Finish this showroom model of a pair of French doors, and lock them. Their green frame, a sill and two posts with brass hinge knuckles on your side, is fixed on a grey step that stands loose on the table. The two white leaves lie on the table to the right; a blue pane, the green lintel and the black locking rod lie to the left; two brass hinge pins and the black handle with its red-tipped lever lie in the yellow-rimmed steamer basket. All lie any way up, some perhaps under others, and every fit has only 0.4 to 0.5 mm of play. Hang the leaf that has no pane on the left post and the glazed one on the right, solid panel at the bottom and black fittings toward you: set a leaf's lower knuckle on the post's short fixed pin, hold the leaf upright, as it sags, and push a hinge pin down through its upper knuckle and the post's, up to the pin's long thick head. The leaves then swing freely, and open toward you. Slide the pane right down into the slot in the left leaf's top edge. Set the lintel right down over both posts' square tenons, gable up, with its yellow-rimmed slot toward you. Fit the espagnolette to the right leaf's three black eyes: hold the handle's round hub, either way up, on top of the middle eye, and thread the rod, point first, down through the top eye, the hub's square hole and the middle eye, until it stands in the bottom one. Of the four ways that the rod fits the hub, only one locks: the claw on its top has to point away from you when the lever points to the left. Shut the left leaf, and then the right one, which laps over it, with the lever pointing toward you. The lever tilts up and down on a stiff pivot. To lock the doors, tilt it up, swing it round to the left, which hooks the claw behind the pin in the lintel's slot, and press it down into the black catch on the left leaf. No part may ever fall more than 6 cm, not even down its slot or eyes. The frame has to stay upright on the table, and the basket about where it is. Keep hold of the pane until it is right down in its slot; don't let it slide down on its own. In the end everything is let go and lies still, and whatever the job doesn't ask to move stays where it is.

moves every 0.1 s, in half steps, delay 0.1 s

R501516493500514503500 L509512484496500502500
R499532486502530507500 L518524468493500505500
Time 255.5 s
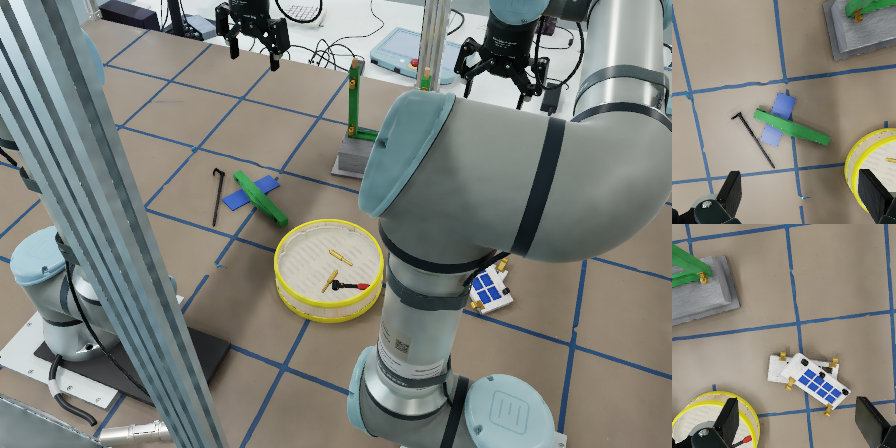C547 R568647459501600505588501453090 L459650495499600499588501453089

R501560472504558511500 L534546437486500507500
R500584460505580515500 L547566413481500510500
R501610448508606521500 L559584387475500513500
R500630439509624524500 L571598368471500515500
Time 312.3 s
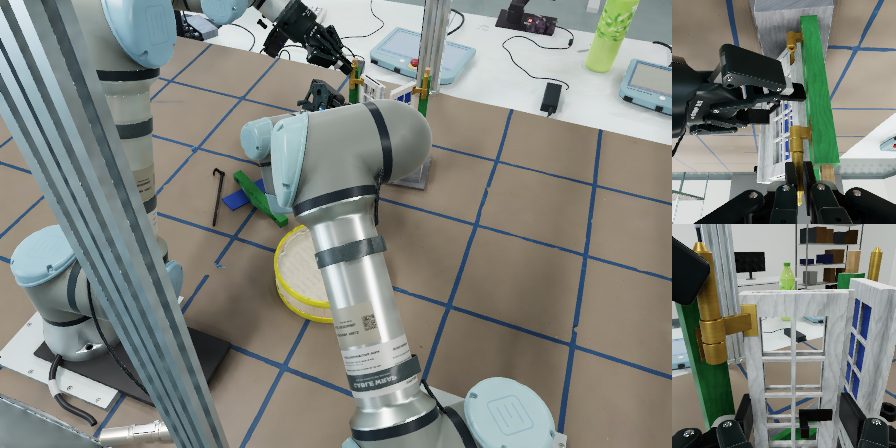C547 R520690515577523560562500421070 L507666519575562477530500595011

R500500500500500500506
hold
hold
hold
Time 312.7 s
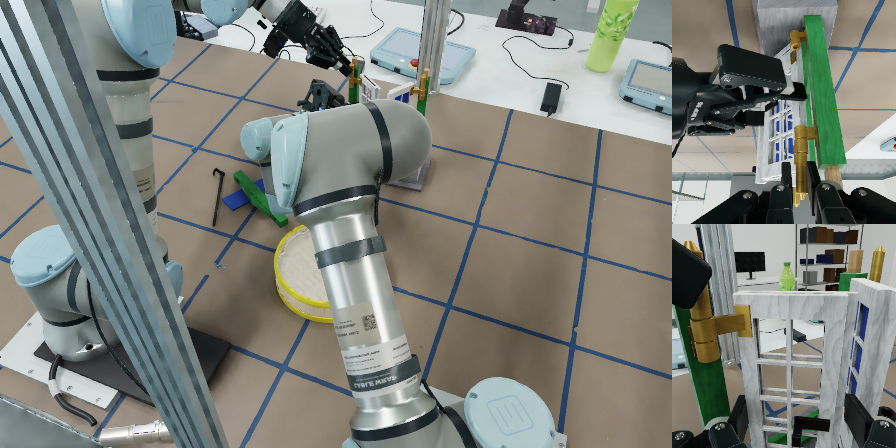C547 R520690514577523560562500421076 L507666519574563477530500595015

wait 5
R485496490 L486486504
R470492476 L471474509
R442482454 L455466511482484508500
R418472436 L446460513466468518500
R418434436484496515500 L437474505441446531500
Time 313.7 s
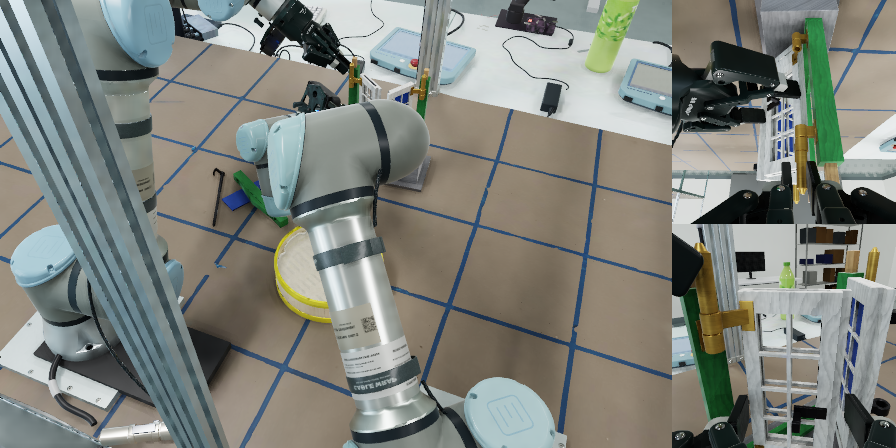C547 R517690512577523560562500421076 L504665520574563476528502596015

R425400442471492530500 L432488499420428539500
R461364466457488542460 L431506487409412545500
R495340488449486551460 L431520482401404549500
R526328507445484556460 L433532473400396550538
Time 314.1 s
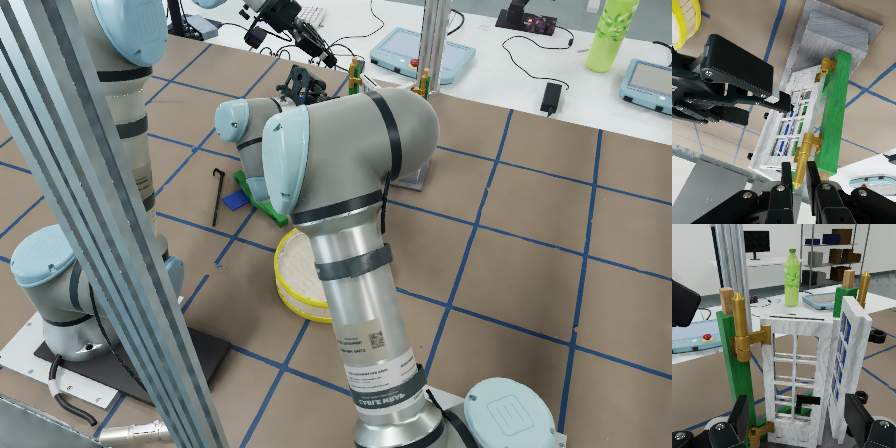C547 R508679507572536559564498423076 L497663520571566477500533594015

R548320521443484559490 L434540472398394552538
R573336541442484560460 L439544470400390553538
R593354555442484560460 L439546470401388552538
R596436558443484562464 L441548470404386551527
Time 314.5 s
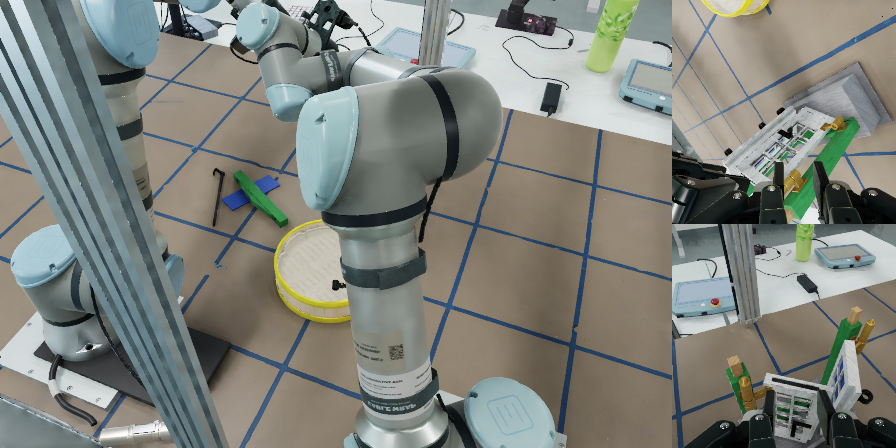C547 R513660510556565551570496429036 L489668517566572477453563563033

R593512558444484560464 L443548468406384553512
R571568544450484554475 L443550468407382551500
R550604531455486548490 L444550467410380551500
R529604518467490535500 L446552468413378551500
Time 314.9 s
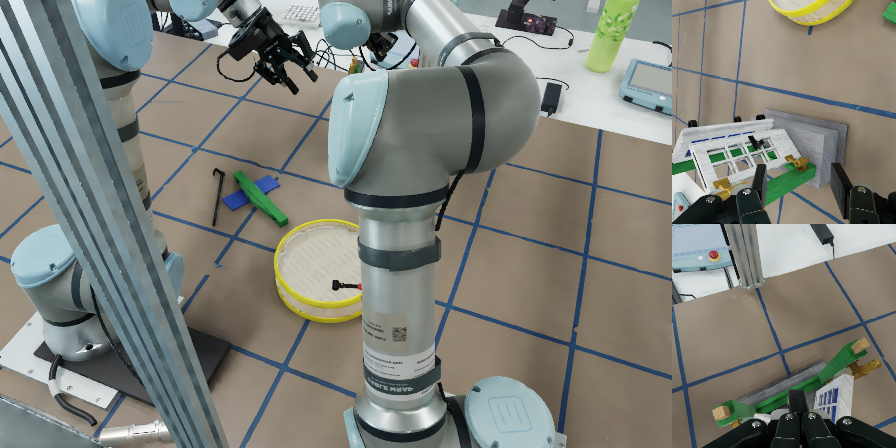C547 R524657517535587536575497434001 L482674513560577478422563505053

R516592509479494524500 L446552468414378552500
R502564491488496514500 L446552468417376552500
R494540476493498508500 L446552468418374551500
R487524457 L446554468421372550500
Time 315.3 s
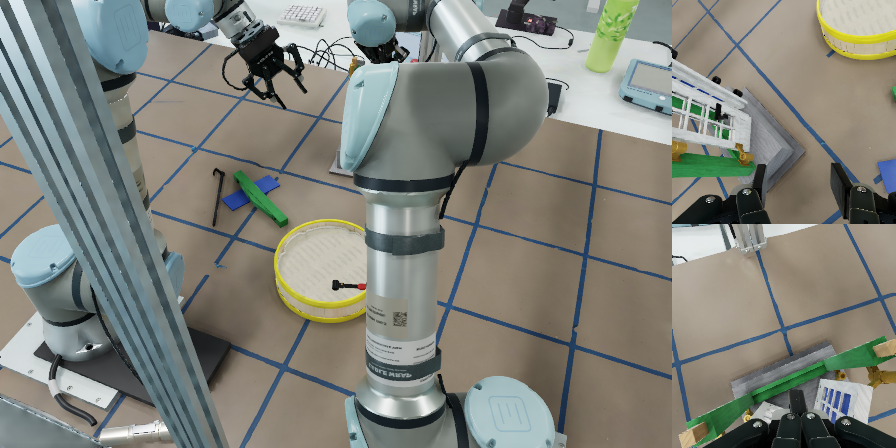C547 R527668518523593527578499437000 L476680509554581478424536446053

R481510443 L445554465423372552500
R472500435 L445554465425370552500
R464498431 L445554465427368553500
R455498433 L447554467431368554500
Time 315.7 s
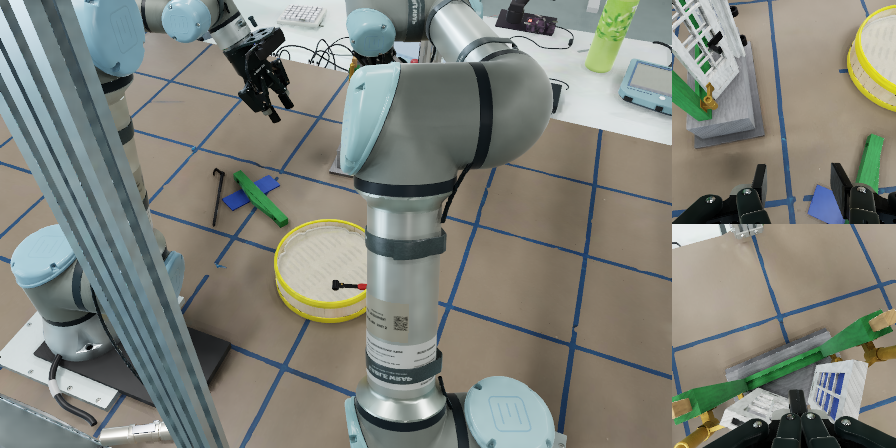C547 R525671513522594526578499437000 L470687505548585478461498408053

R448498438 L447554467434366554500
R440498447 L447554467437364554500
R433496455 L448554468438364552500
R427496468 L448554468441362552500
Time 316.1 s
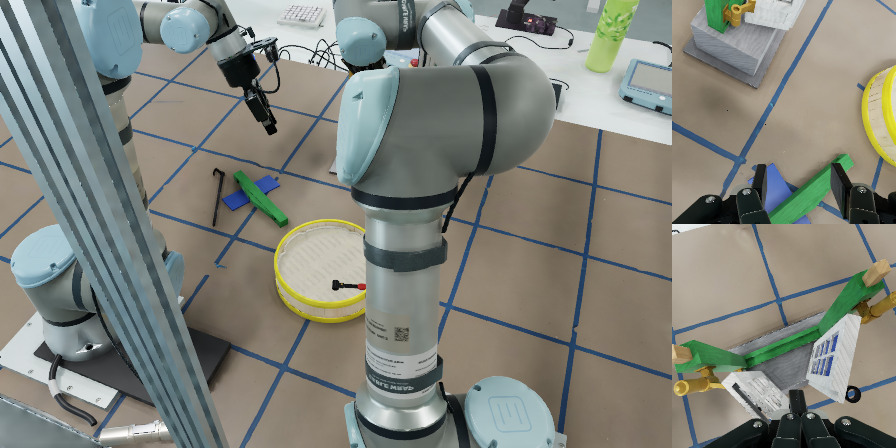C547 R518671505522594526578499437000 L463694500540589477526465410053

R423496475 L448556468444362552500
R420498488 L448556468447360552500
R419496498 L450558469450360554500
R428498506 L451558471452358554500
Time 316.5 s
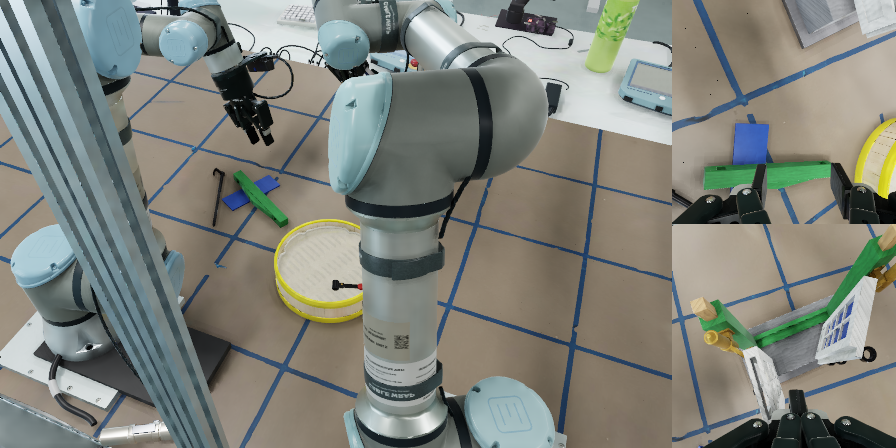C547 R510671502522594526578499437000 L457700497534591477572459444053

R438500510 L453560472455358554500
R457500510 L456562472458358554500
R472500507 L459564474459360552500
R483500504 L466562478466372548500
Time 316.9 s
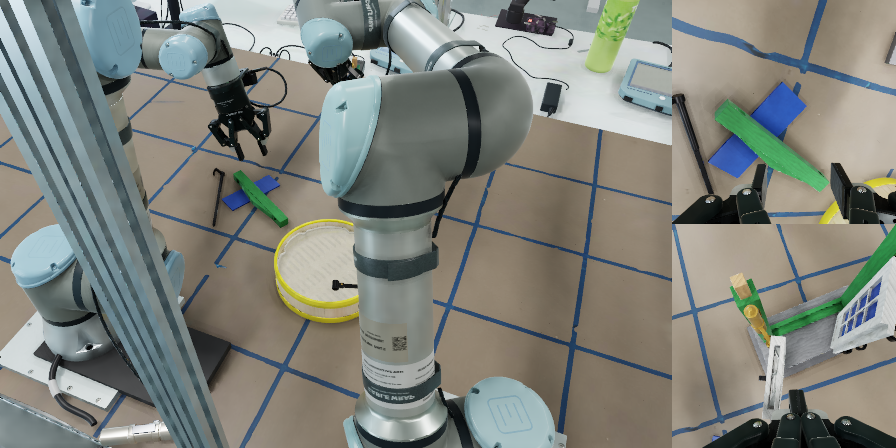C547 R502671503522594526578499437000 L452707493527594477596473502053

R492500501 L472558483470384543500
R494498500 L481552488478410534500
R497498500 L488546492485432526500
L494532495490456518500
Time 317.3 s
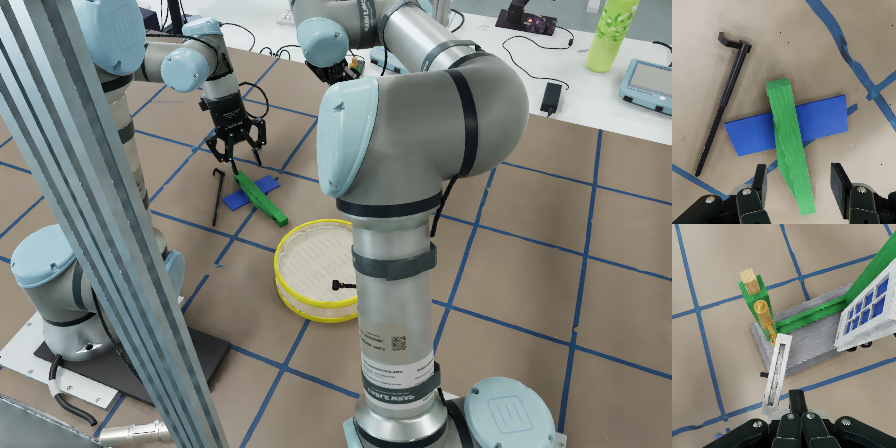C547 R501671503522594526578499437000 L448714491521595476586494550053

L497522497494474510500
L498512499498486506500
L500506500499494502500
hold
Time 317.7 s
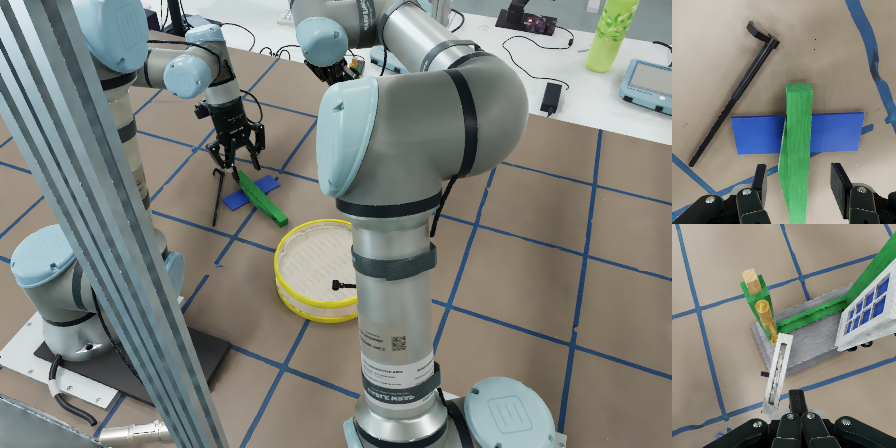C547 R501670503522594526578499437000 L448718491519595476578500562053

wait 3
L500516500
L500530500
L500542500
L498548499
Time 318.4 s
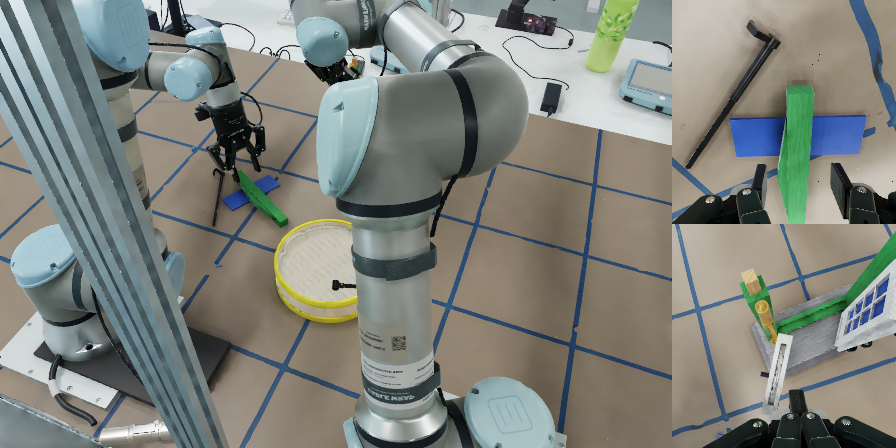C547 R501670503522594526578499437000 L448719491519595476578500563053

L498548499
L500544500
L500538500
L500534500
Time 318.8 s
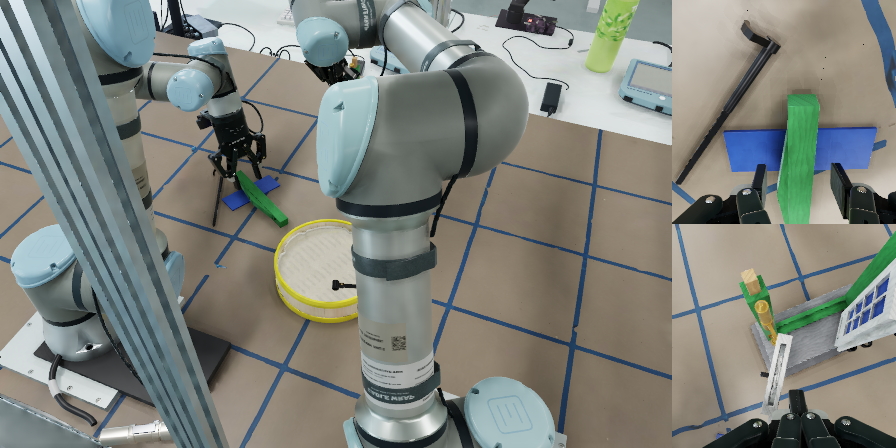C547 R501670503522594526578499437000 L448725491519595476578500563053

L500526500
L500520500
L500512500
L500508500
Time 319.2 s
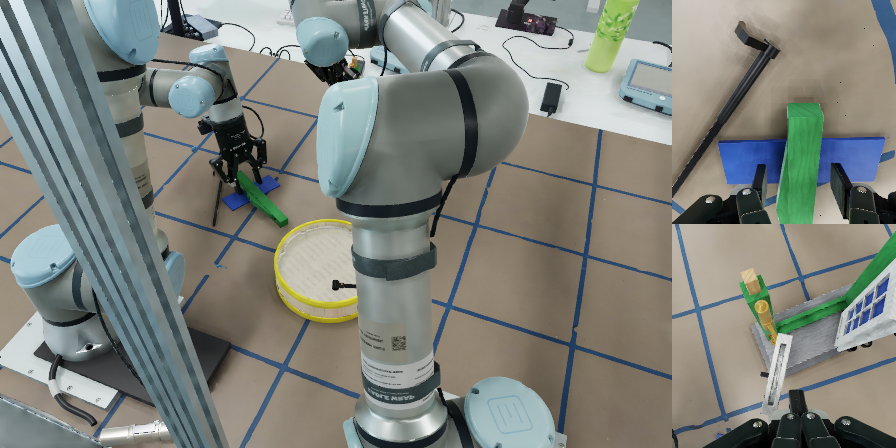C547 R501670503522594526578499437000 L448728491519595476578500563053

L500504500500500500460
L500502500500500500460
L500500500500500500460
hold
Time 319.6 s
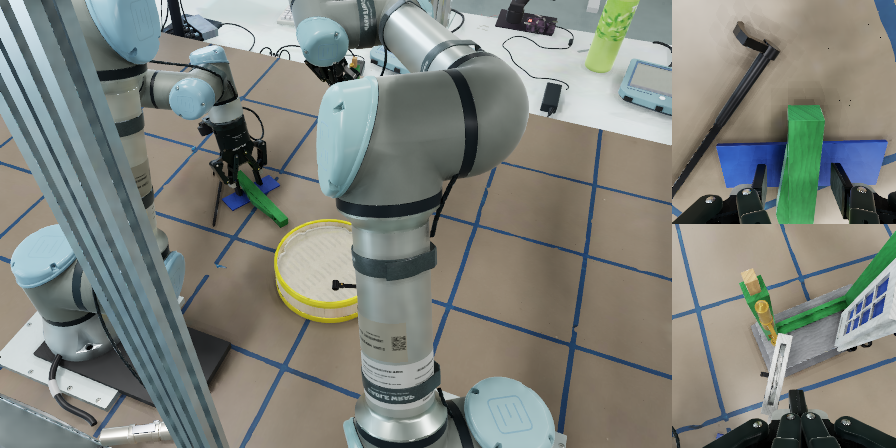C547 R501670503522594526578499437000 L448729491519595476578500563042

L500500500500500500460
L500500500500500500472
L500500500500500500473
L500500500500500500473
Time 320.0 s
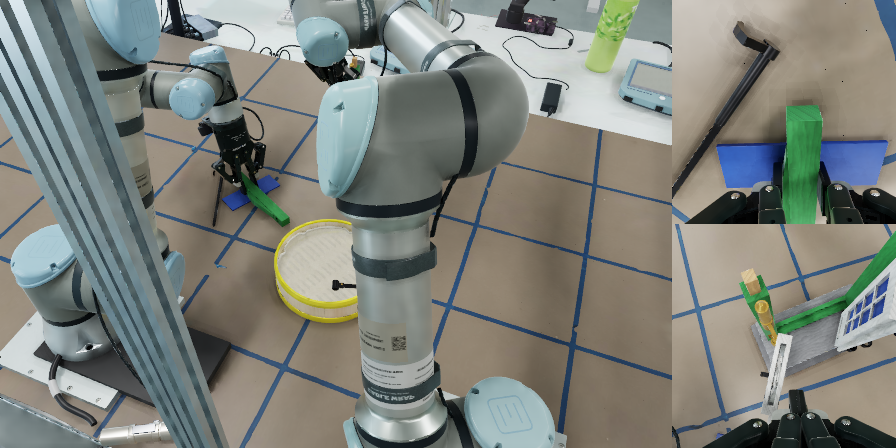C547 R501670503522594526578499437000 L448729491519595476578500563028

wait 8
R504486493 L500480500
R506470487 L500462500
R512440474506498505500 L504424498495494496490
R516416461509498511500 L508390499492488493490
R525400432520492526500 L531358490482474484490
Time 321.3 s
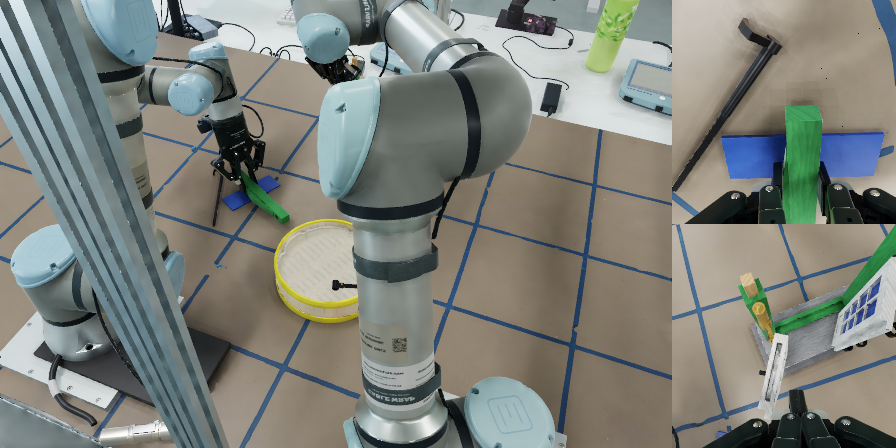C547 R501667502521594527578500437000 L448725490520595475577500563028

R532388406529488539500 L551334481473460476490
R539388380537484549540 L575322470466450472490
R544390363545482555540 L591314463461444468490
R544396350548482558540 L602314459458442466490
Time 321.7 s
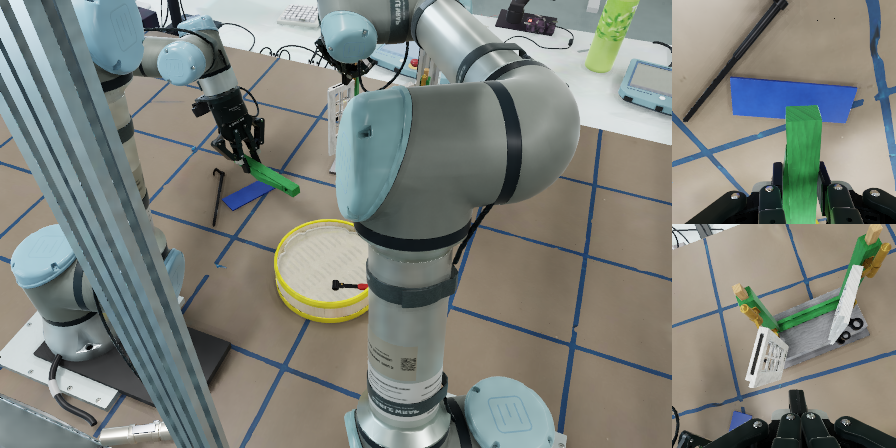C547 R505654492506593537579518441000 L453708488531590470568501574028

R547400341548480561540 L611314456455440466490
R543408338548482561530 L613314456454438465490
R542412340548482558515 L616314456454438465490
R522446381543484551500 L618316454454438465490
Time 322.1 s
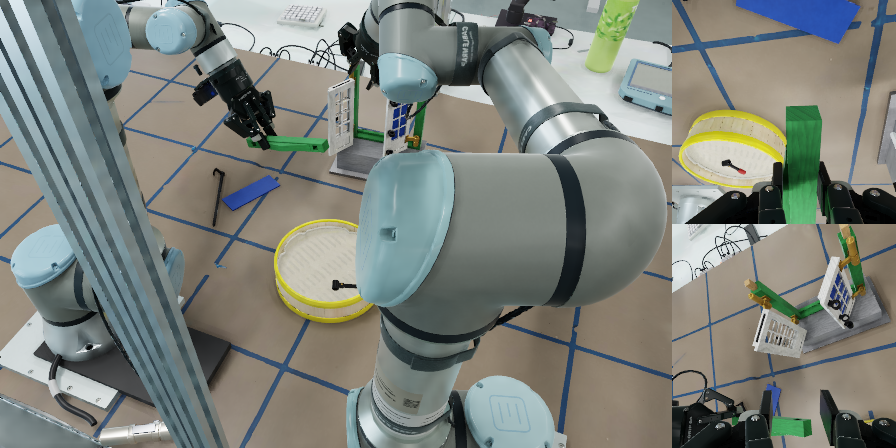C547 R511642474481582554575548454041 L466686483552578465548508587028

R503476420538484544500 L619318453455438463490
R489504464528488532500 L623326451457440465490
R483520495517492520500 L628334448457442465490
R485520505509496511500 L624376447460446467490
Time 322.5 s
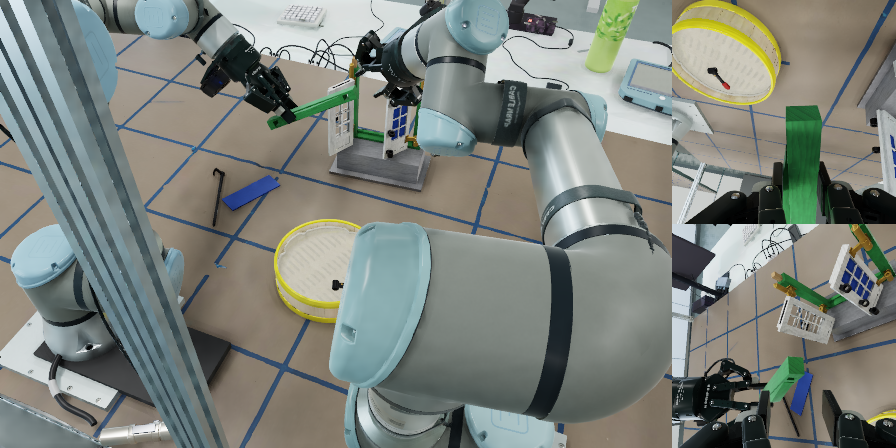C547 R513637463463567564566568467044 L481665477571562468526519595028

R489516509503498505500 L620414448464452471490
R493512508 L598460455473466479490
R496508505 L578492462481478486490
R496506502 L551504473489488491490
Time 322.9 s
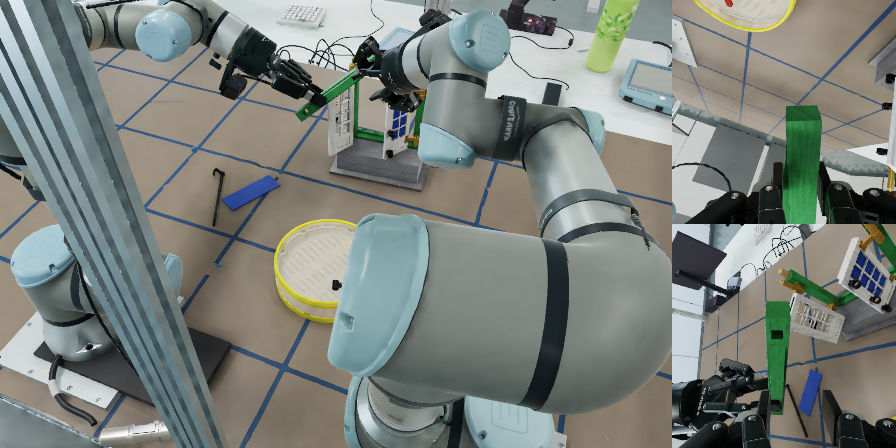C547 R511639463460564565564571470044 L495653472584549476509532594028

R497504500 L530508481494494495490
L516506490
L508504494
L504502495
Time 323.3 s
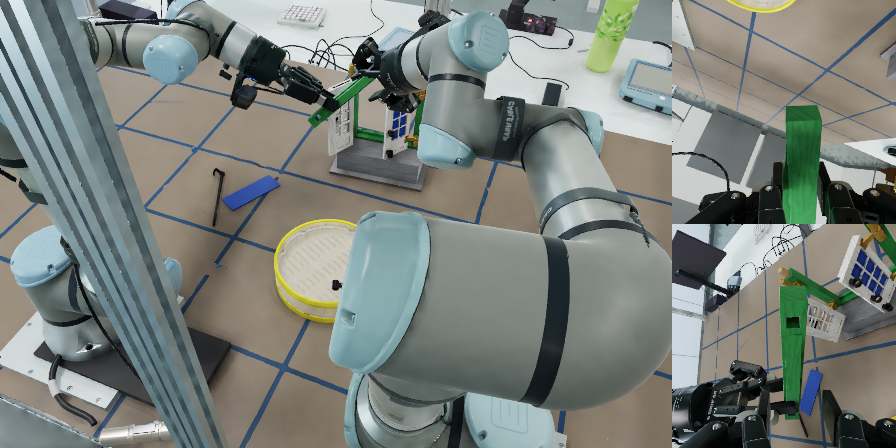C547 R511639464459564565564571470044 L500654470586545477507535594028

L503500497
hold
hold
hold
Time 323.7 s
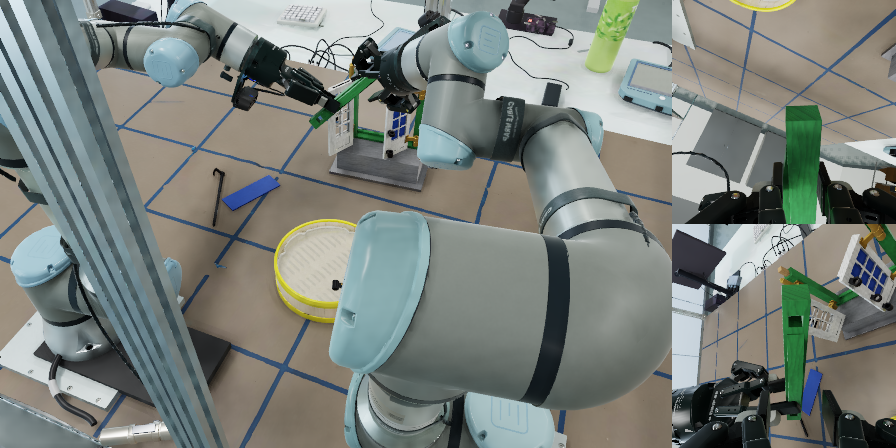C547 R511639464459564565564571470044 L500654469586545477506535593028

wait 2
R496510510
R490520520
R484530531
R478538537
R477538538
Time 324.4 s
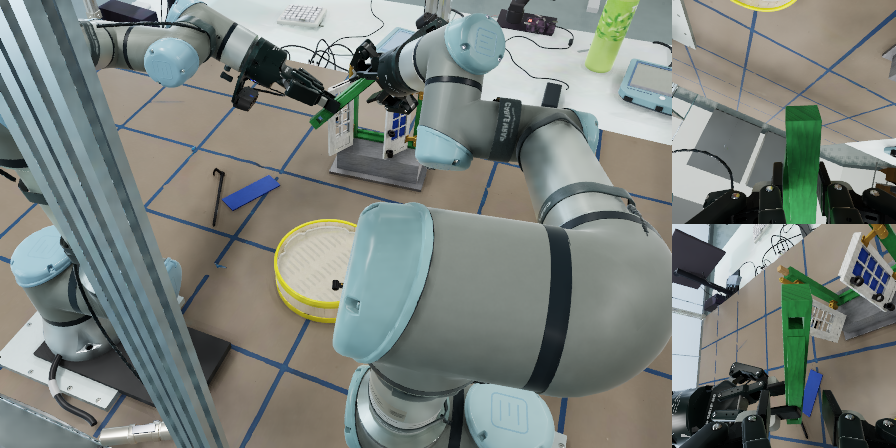C547 R510641465459564565564571470044 L500654469586545477507535593028

R477536538
R480532535
R482526529
R486520525
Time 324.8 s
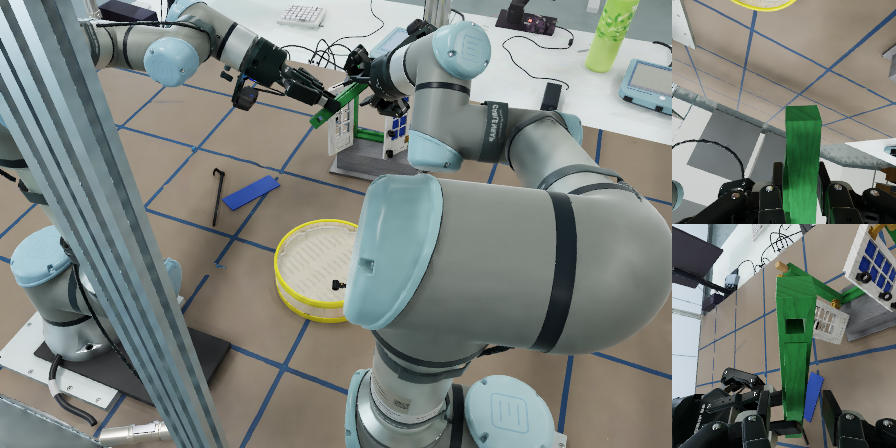C547 R507646470459564565564571470044 L500654469586545477507535593028

R488516519
R494510513
R495504509
R498502506500498500460
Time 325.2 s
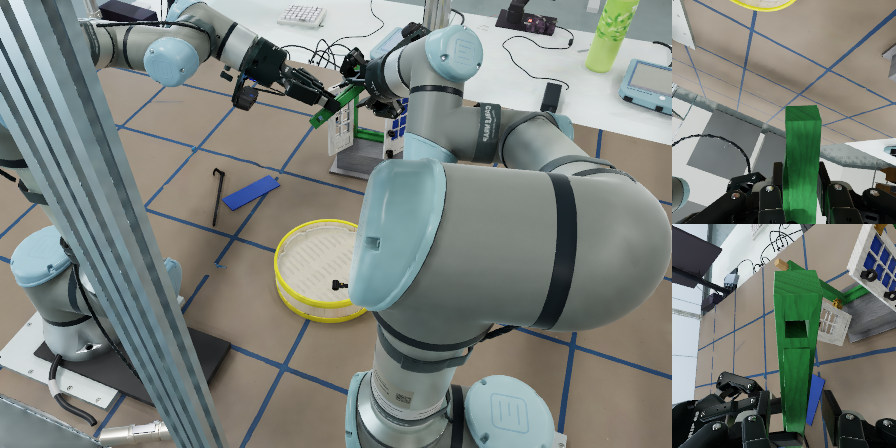C547 R506648472459564565564571470044 L500654469586545477507535593028

R499500504500498500460
R500498503500498500460
hold
R502498501500500500469
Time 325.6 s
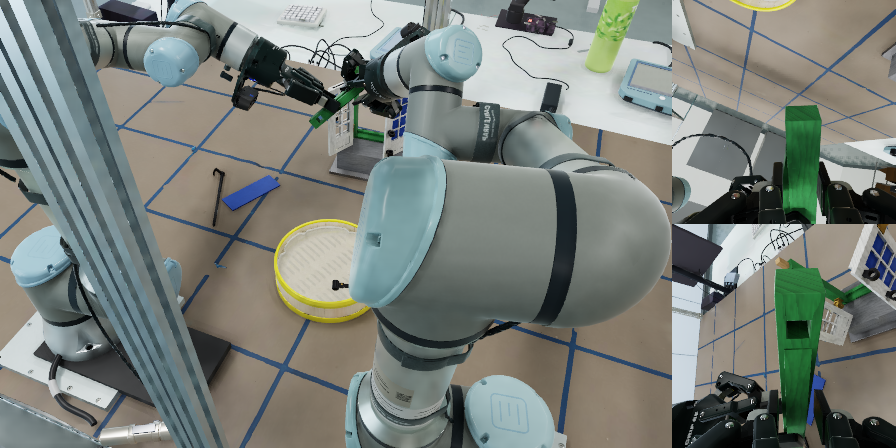C547 R505648472459564564564571470025 L500654469586545477507535594028

R502500501500500500480
R502500501500502500480
R502500501500502500480
hold
hold
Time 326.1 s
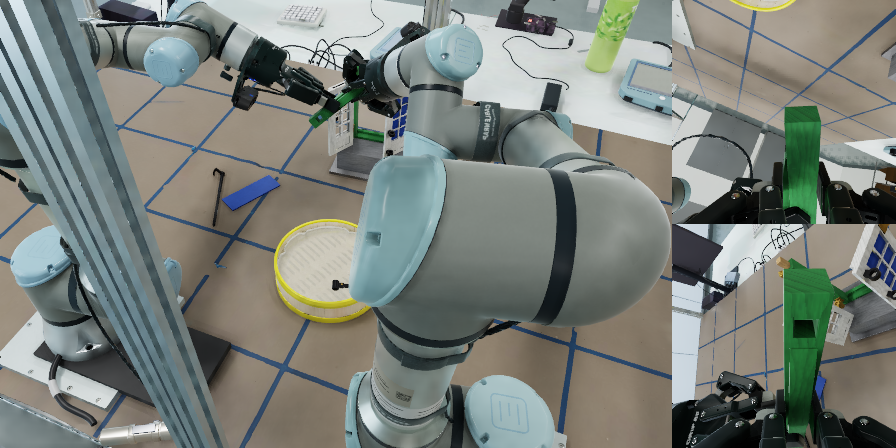C547 R505648472458564564564571470020 L500654469586545477507535594028

hold
hold
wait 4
L500502500500500500515
L500502500500500500515
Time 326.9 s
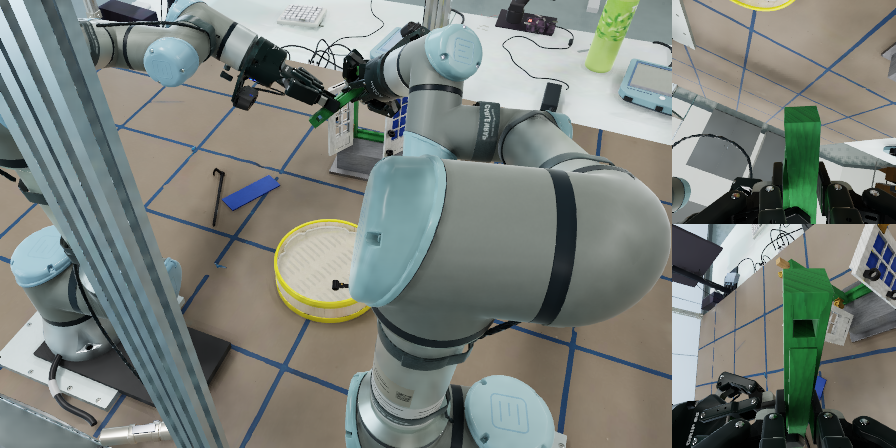C547 R505648472459564564564571470020 L500654469586545477507535594028

L500502500500500500515
L500502500500500500515
L500502500500500500514
hold
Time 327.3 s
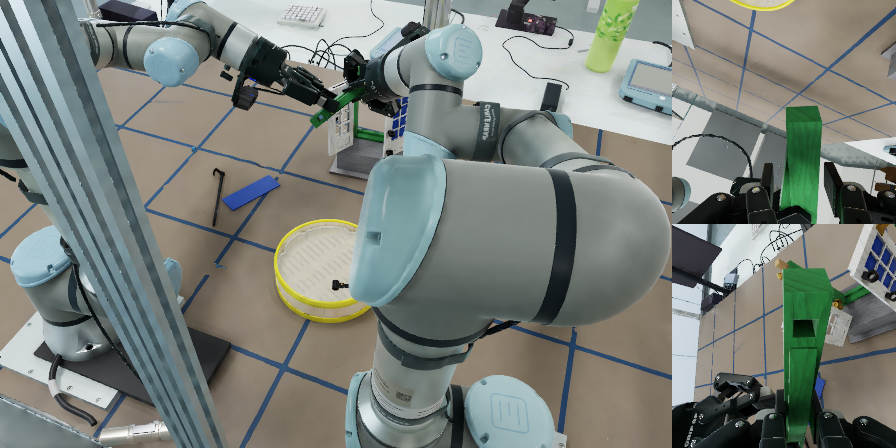C547 R506648472459564565564571470020 L500654469586545477507535594043

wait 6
L483490504
L466482508
L447472515517506496500
L431460521535514494500
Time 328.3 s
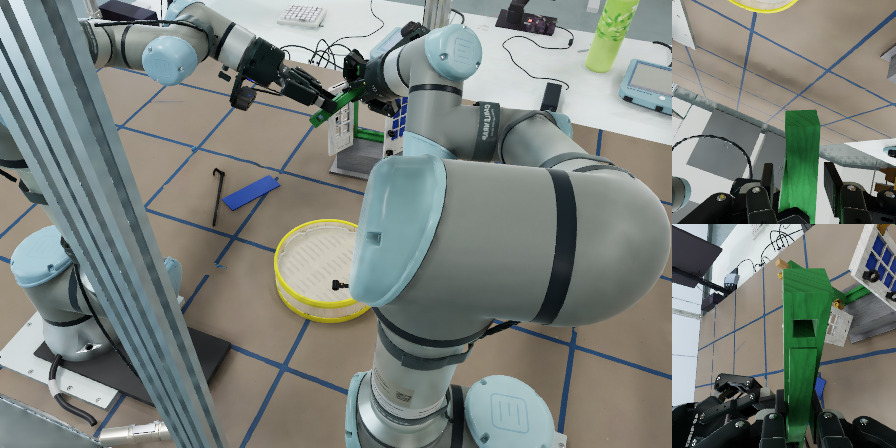C547 R505648472459564565564571470020 L498654470586545477507535593043

R507498514492506503490 L426464536567528487500
R513498528484512510490 L424468547594540484500
R525494557469524518490 L430480564615550481500
R536492580455534524490 L437488575628556479500
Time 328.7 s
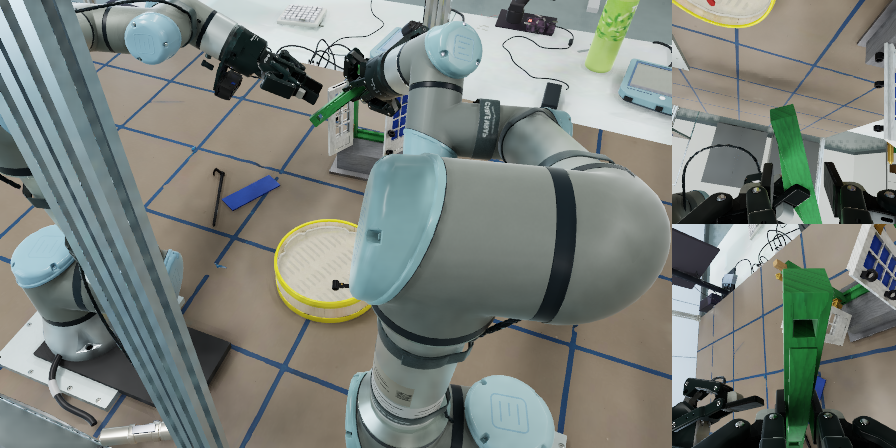C547 R506648473459566564562571467020 L490650473586546479517512598043

R549490607438546534490 L443496583635560480500
R556488627427556540490 L450504590639562481500
R564486642418562545490 L458510593639562484500
R566486652412568548490 L462514597641564485500
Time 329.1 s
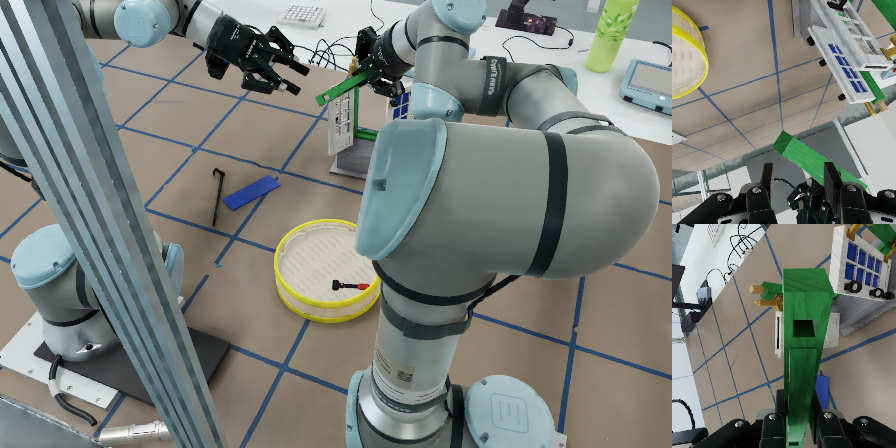C547 R511647485460574554545567441020 L483649483586549485538458583043

R568488656408570550490 L472520598641564488500
R570492657407570551490 L481526600641564491500
R568504653408570550490 L494532598641564494500
R565514647410568548490 L505538597640564495500
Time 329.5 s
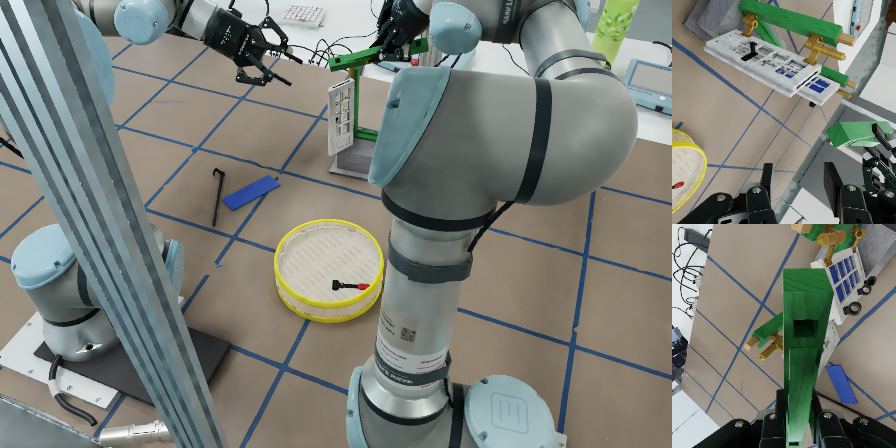C547 R519646504457583536512545411020 L479652494586551492550420534043

R550540616419560543490 L521542591640566498500
R538560584429552539490 L534546586640566501500
R523568552449538527490 L546550575641568504500
R515568529469524518490 L555554567639568505500
